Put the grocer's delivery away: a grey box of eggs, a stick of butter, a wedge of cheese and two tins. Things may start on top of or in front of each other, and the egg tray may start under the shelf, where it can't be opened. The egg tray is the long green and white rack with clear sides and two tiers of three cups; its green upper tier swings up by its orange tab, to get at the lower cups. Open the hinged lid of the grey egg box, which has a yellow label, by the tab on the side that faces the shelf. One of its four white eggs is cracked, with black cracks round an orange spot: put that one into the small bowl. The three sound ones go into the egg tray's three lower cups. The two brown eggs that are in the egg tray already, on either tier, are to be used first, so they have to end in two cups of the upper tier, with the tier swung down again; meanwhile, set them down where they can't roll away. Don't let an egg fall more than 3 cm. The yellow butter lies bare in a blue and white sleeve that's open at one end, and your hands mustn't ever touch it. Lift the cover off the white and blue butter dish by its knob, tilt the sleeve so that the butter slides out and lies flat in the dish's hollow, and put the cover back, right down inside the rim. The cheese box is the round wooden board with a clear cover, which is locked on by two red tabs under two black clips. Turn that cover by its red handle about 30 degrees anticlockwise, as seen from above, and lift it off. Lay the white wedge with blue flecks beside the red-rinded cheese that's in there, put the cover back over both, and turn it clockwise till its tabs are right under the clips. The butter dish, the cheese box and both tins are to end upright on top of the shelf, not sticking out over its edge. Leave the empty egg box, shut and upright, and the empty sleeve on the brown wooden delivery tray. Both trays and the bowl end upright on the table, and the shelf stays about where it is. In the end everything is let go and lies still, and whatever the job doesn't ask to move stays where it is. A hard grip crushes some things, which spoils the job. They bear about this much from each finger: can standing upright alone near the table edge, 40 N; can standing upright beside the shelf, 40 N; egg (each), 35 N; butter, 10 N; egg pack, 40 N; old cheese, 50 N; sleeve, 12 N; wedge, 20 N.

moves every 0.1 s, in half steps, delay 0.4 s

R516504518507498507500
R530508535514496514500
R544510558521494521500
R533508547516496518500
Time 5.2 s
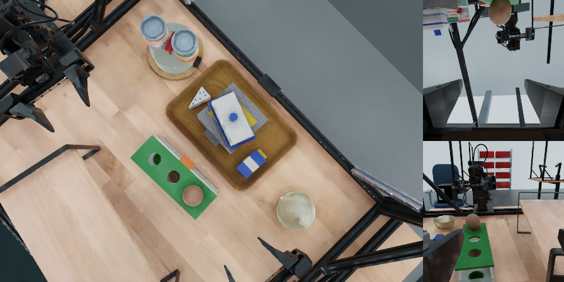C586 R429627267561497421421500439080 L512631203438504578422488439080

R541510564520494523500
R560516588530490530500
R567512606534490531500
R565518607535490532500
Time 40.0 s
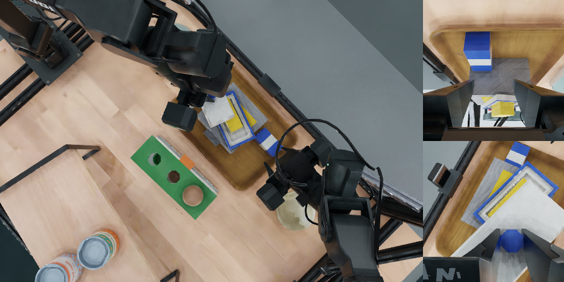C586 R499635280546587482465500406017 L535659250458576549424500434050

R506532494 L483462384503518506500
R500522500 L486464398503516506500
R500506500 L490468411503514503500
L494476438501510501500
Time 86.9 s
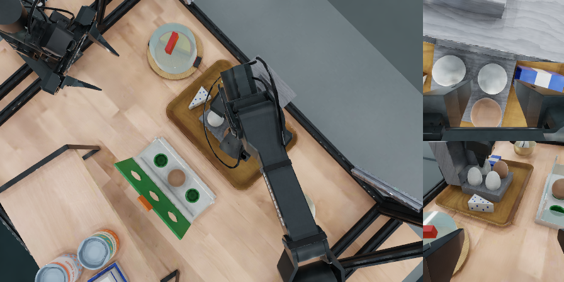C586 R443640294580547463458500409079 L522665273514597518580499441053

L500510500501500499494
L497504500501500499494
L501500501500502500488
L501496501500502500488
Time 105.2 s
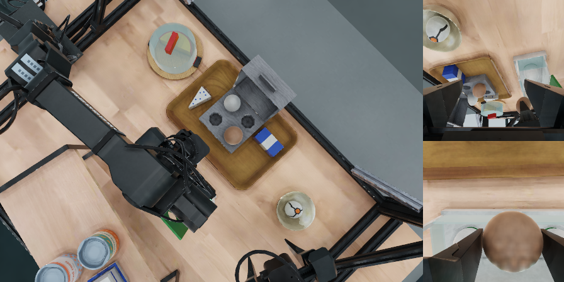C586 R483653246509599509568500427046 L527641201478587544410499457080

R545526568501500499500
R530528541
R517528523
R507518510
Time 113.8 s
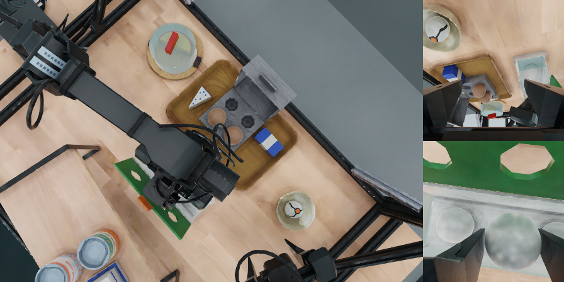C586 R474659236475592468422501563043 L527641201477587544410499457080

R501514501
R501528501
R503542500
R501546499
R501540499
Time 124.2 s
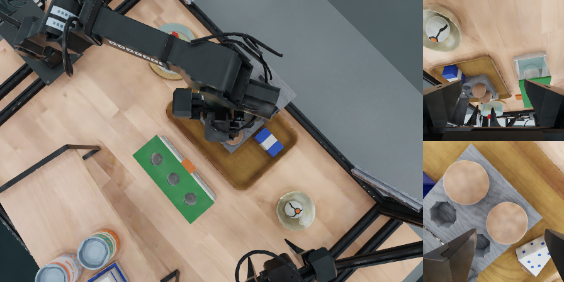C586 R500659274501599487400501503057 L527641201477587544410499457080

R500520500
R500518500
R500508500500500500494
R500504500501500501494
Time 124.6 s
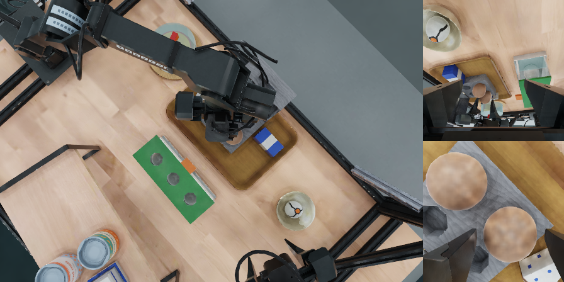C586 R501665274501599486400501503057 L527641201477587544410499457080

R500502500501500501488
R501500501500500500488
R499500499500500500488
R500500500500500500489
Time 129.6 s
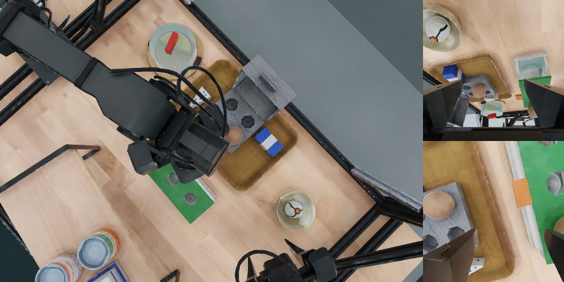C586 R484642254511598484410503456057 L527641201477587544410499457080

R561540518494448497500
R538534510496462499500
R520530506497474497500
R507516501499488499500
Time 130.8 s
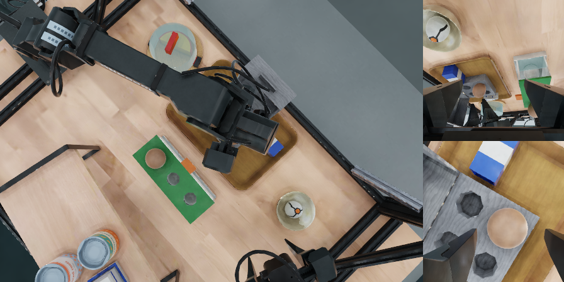C586 R512657262526596492470500404057 L527641201477587544410499457080

R500530500
R501542501
R503542500
R501534499
R500528500
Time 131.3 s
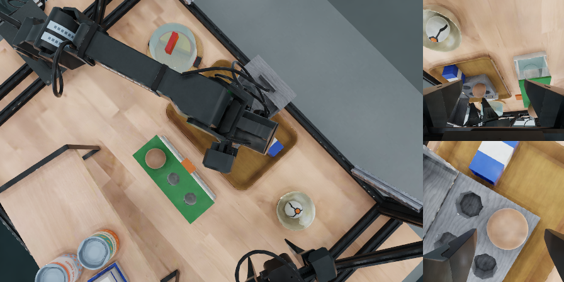C586 R512659262526596492470500404057 L527641201477587544410499457080

R500518500
R500516500
R500508500500500500494
R501504499500500500494
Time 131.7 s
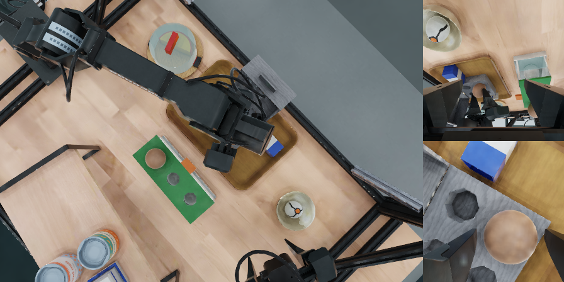C586 R512666262526596492470500404057 L527641201477587544410499457080

R500500500500500500488
R500500500500500500488
R499500499500500500489
R500498500500500500491
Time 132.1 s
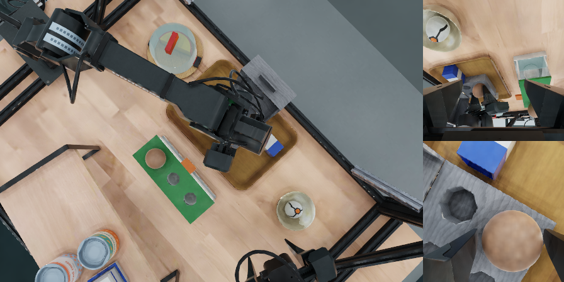C586 R512669262526596492470500404054 L527641201477587544410499457080

R500500500500500500494
R500500500500500500494
R500478500500500500504
R500456500
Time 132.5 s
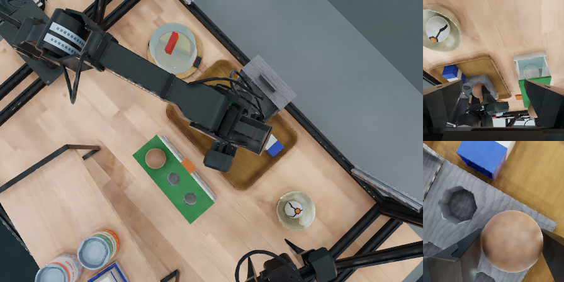C586 R512669262526596492470500404047 L527641201477587544410499457080

R494442497
R487440493
R463442475
R439448456
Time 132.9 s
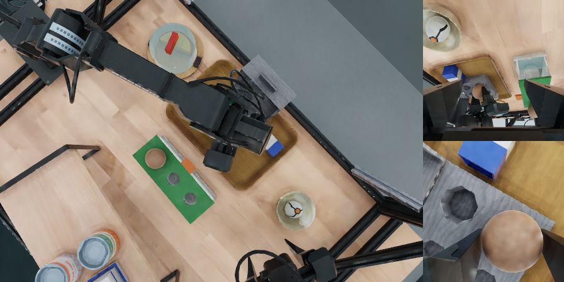C586 R512667262526596492470500404047 L527641201477587544410499457080

R418456438499502499500
R405462431
R401472429499502501500
R401476429
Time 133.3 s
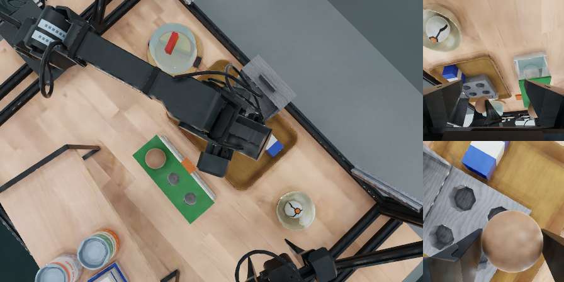C586 R507655259526596492470500405047 L527641201477587544410499457080

R415490441501502501500
R428496448
R455510469
R472518480500502500500
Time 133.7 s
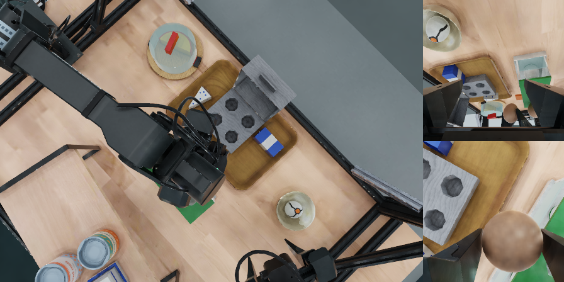C586 R491648246526596491469500405047 L527641201477587544410499457080

R490516493
R496506499
hold
hold
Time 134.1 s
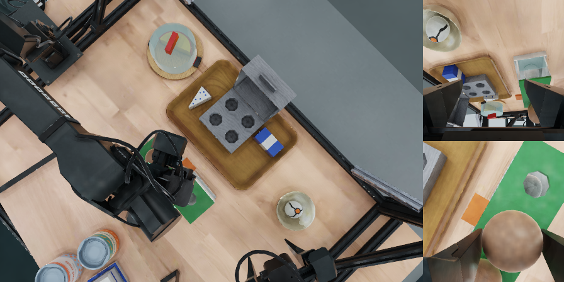C586 R476648236526596492468500405047 L527641201477587544410499457080

hold
hold
R503512500
R506522500
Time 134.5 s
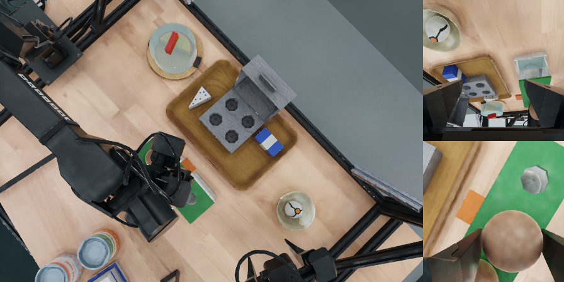C586 R475649235526596492468500405047 L527641201477587544410499457080

R506524500
R501522499
R499512499500500500514
R500504500500500500511
R499500499500500500507
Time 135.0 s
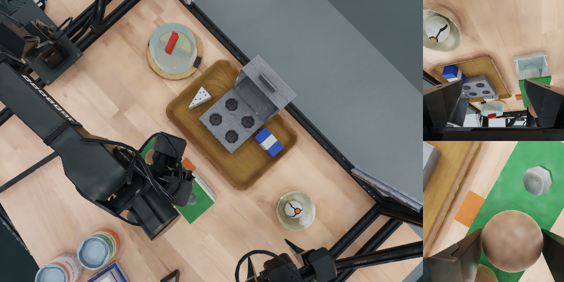C586 R476652235526596492468500405047 L527641201477587544410499457080

hold
hold
hold
R499478501
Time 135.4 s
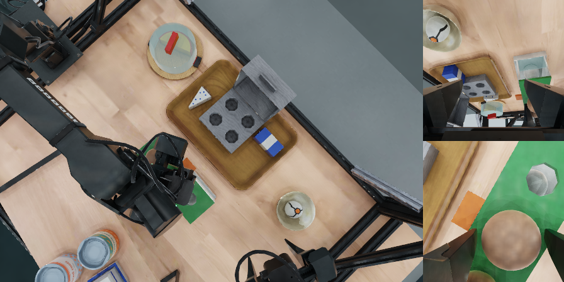C586 R476654235526596492468500405057 L527641201477587544410499457080

R499458501
R500438503
R499432504500498500500
R500442520499486501500
R499454533497476503500
R499472572499460504500
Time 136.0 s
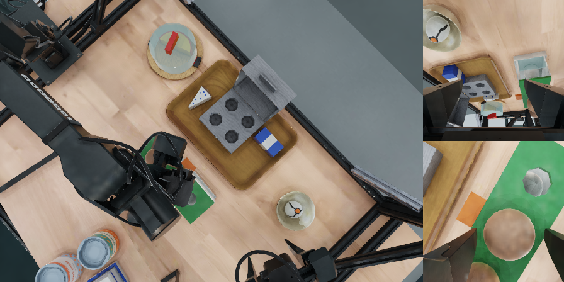C586 R476648235526596492468500405057 L527641201477587544410499457080

R496480600499452504500
R497498619499446504500
R495506622499444504500
R495514624499442504494
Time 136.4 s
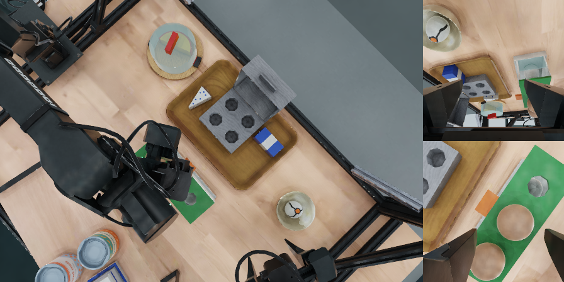C586 R476638238526596493475499403057 L527641201477587544410499457080

R495518624497442506494
R496524623497444506489
R495524622499444504492
R495530622499442504495
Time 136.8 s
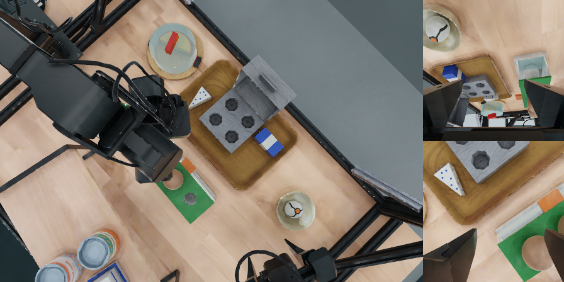C586 R475636264524597502516498401056 L527641201477587544410499457080

R495534622497442506500
R496540620497444506500
R496544615499444504500
R496548595499450504500
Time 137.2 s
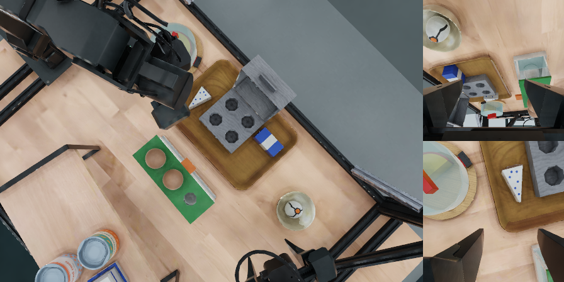C586 R475639286520598509549498413045 L527641201477587544410499457080

R497552576497456503500
R499546544499470501500
R497540523499478501500
R500520506499490501500
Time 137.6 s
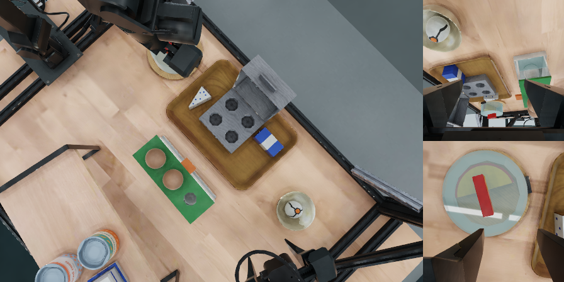C586 R474648312511598514582499442044 L527641201477587544410499457080

R499510501
R500502500
hold
hold
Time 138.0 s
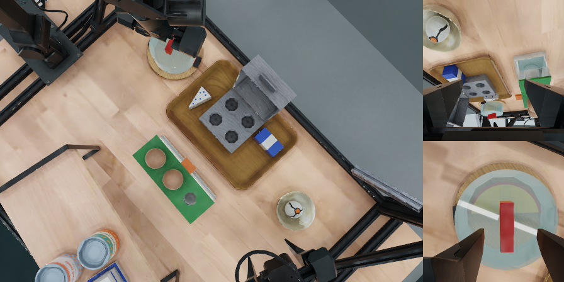C586 R474656321507599515591499460044 L527641201477587544410499457080

hold
R500514500
R500526500
R500530500
R501526501
R500522500
R500518500
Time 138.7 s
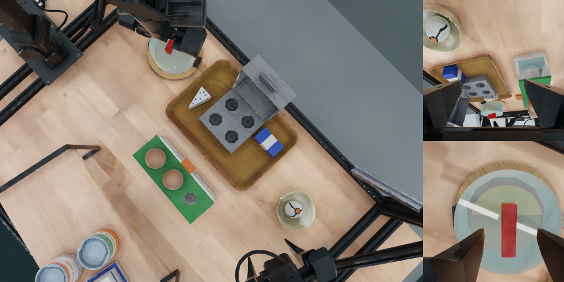C586 R473658321507599515592500460044 L527641201477587544410499457080

R500508500501500499460
R500504500501500501460
R500500500500500500469
R501498501500500500487
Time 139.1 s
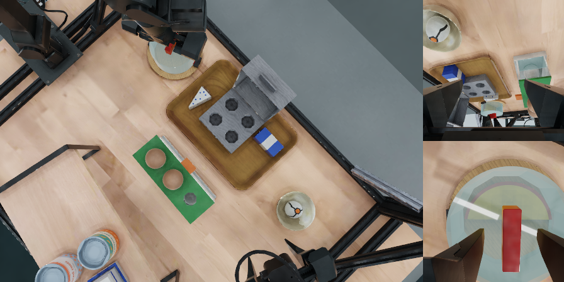C586 R473663321507599515592500460044 L527641201477587544410499457080

R500500500500500500487
R501500499500500500487
R500502500500488500490
R500502500500478500490
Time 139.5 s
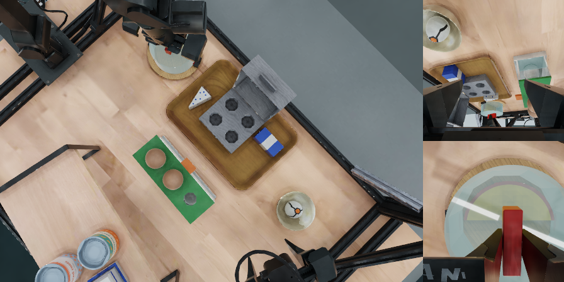C586 R473664321507599515592500460014 L527641201477587544410499457080

R500502500500456500490
R497502500499442501490
R499500501500442500490
R499502501500450500490
R499502499500464500490
R500500500500474500490
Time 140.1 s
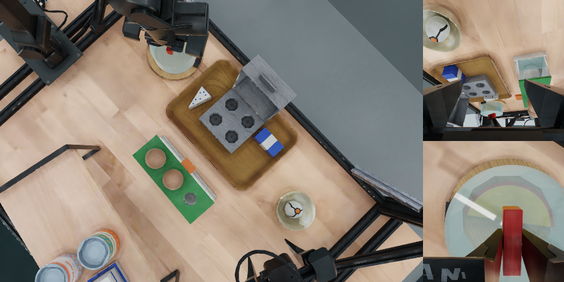C586 R474664321504599517598500480014 L527641201477587544410499457080

R501488499499486501490
R501476501
R501458501
R500446500
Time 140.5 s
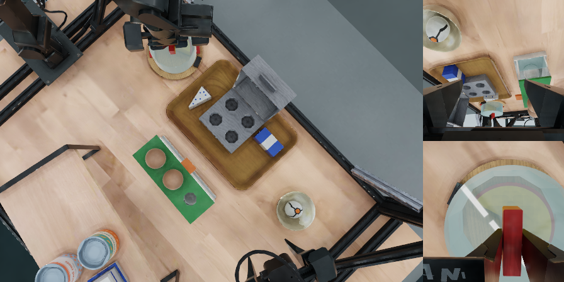C586 R473664322499598517600500509014 L527641201477587544410499457080

R492446494
R482456487
R455472469
R432486455
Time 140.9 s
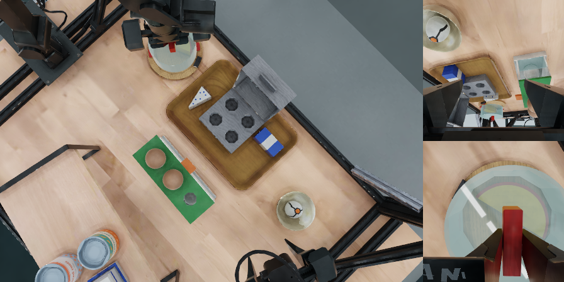C586 R473660321497599516599501515014 L527641201477587544410499457080

R411504439500502500490
R404514432
R399524431
R404526435
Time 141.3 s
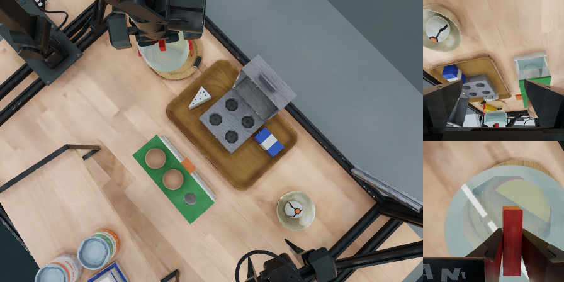C586 R467651317497599517599500515014 L527641201477587544410499457080

R421534446
R436538456499502501490
R465542473
R482542484
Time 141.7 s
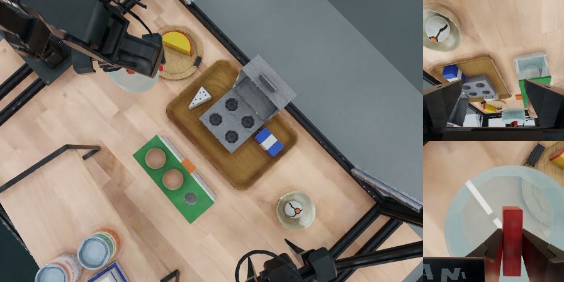C586 R448654304497599517599500513014 L527641201477587544410499457080

R494534497
R499524499
R501512501
hold
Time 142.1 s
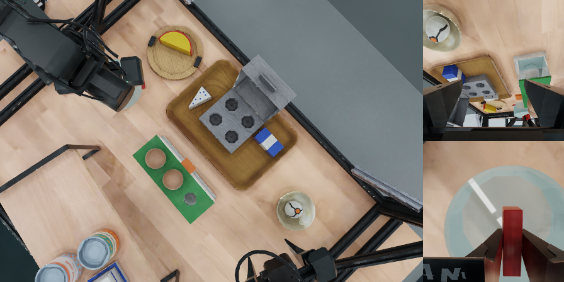C586 R437661296497599516599501513014 L527641201477587544410499457080

hold
hold
hold
R499502501500498500527
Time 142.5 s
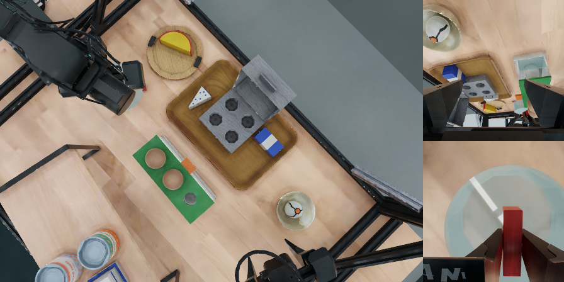C586 R437666295498599516599500512014 L527641201477587544410499457080

R499502501501498501527
R499482501501500499522
R500460500500500500505
R506450500500506500500
R513452499497510500500
R541464493496524501500
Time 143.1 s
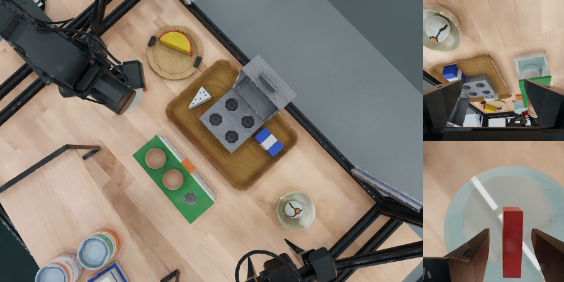C586 R437665296498599516599500513037 L527641201477587544410499457080

R568474491496534501500
R598488487493546501500
R615500484490552501500
R622508483489554503506
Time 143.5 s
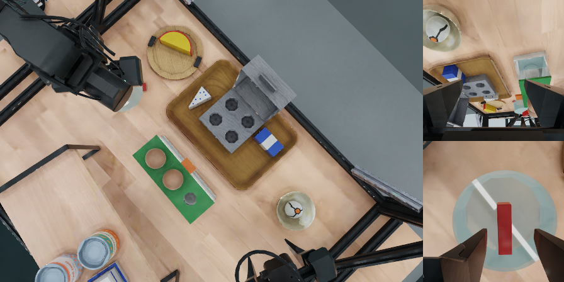C586 R439657295498599516600501508039 L527641201477587544410499457080

R622514483490554501506
R622522483490554501500
R616528486492554503500
R598532487492548503500
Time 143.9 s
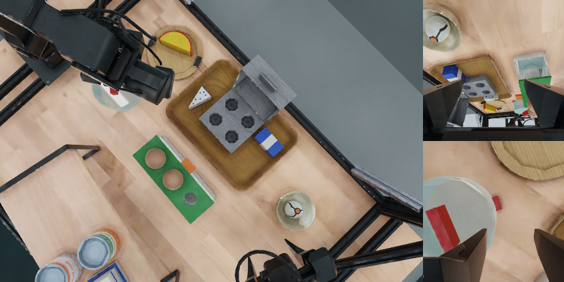C586 R458655293500599510597502476041 L527641201477587544410499457080

R585536489493542501500
R551534491496530501500
R527532496497520500500
R508516497499510501500
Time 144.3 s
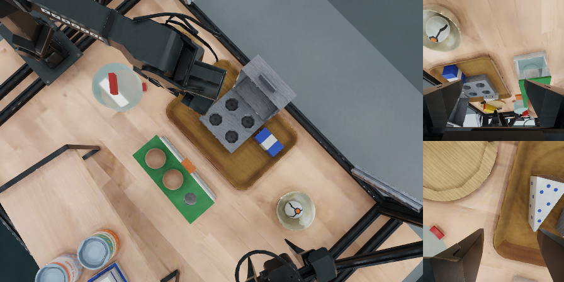C586 R482660289501600503581502442045 L527641201477587544410499457080

R506504500
hold
hold
hold
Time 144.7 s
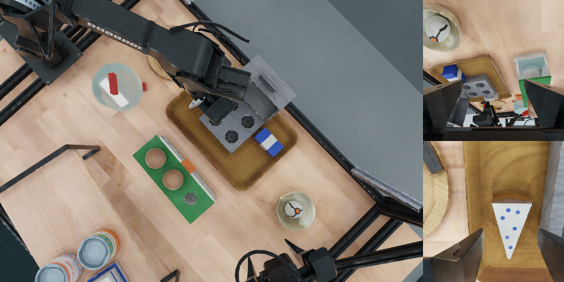C586 R491667288500600500569500427045 L527641201477587544410499457080

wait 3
R500514500
R500530500499500499500
R500536500
R501534499
R500526500
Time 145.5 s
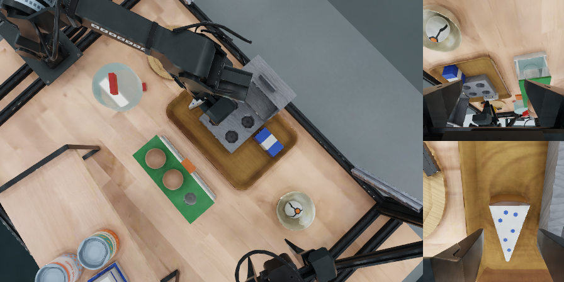C586 R491668288499600500568501427045 L527641201477587544410499457080

R500520500
R499510499500500500495
R500504500500500500495
R500500500500500500492
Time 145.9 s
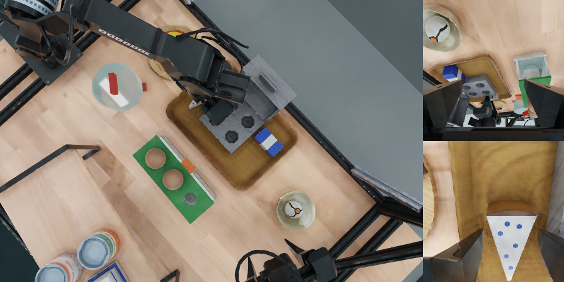C586 R491673288500600500568500427045 L527641201477587544410499457080

R499500501500500500492
R500500500500500500492
R499502501500500500492
R500500500500500500492
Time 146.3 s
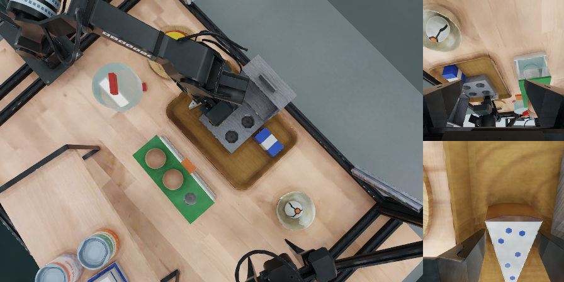C586 R491676288500600500568500427040 L527641201477587544410499457080

R499500501500500500492
R500500500500500500495
R500500500500500500495
R500484500500500500506
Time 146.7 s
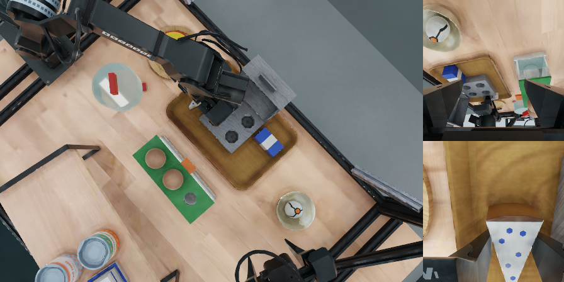C586 R491676288500600499568500427030 L527641201477587544410499457080

R499470501500502500500
R492462511501520499500
R483466523501538499500
R469470540501556499500
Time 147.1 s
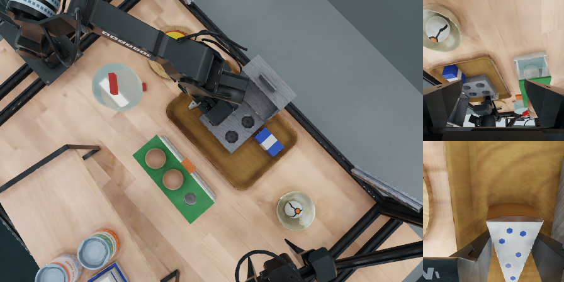C586 R491676288500600499568499427030 L527641201477587544410499457080

R459474555503564500500
R452482562503570500500
R452484562501572499500
R452490562500570500500
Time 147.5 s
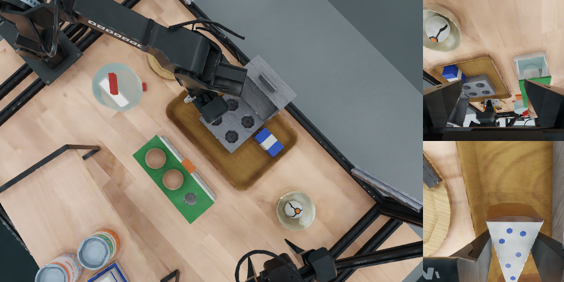C586 R488669291500600500554500416030 L527641201477587544410499457080

R452492562501570501500
R459498552501562499500
R466506545501550499500
R479512527500536500500
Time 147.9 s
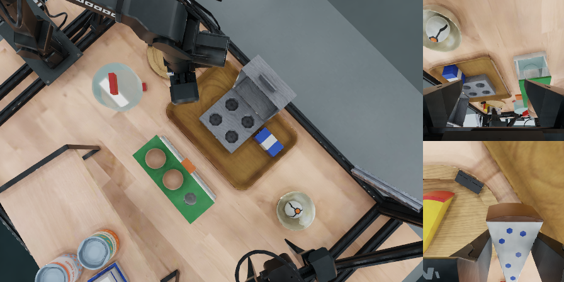C586 R480665301500600500515500401030 L527641201477587544410499457080

R486516517501526501500
R494510506500512500500
R499504504
hold
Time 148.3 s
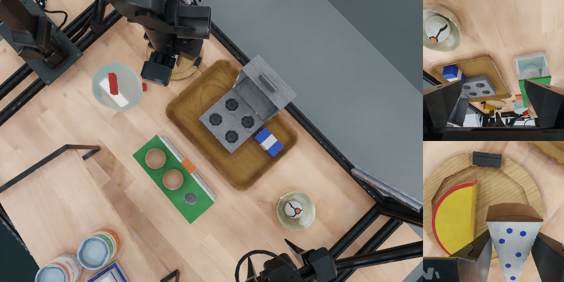C586 R471665313500600500470500405030 L527641201477587544410499457080

hold
hold
hold
hold
